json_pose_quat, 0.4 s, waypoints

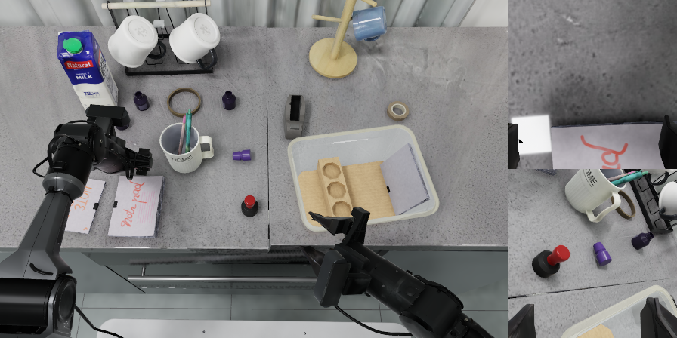R 198 -92 191, 62 63 -47, 72 -23 65, 56. L 384 284 74, 32 -2 -95, -8 -100 -1, 76. Camera -3 8 849, 44 0 -90, 1 -100 1
{"right": {"position": [0.198, -0.092, 0.191], "rotation": [0.011, 0.591, 0.621, 0.515], "gripper": 0.056}, "left": {"position": [0.384, 0.284, 0.074], "rotation": [0.003, 0.986, -0.040, 0.161], "gripper": 0.076}}

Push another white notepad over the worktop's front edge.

{"left": {"position": [0.372, 0.290, 0.056], "rotation": [0.004, 0.994, -0.032, 0.102], "gripper": 0.077}}
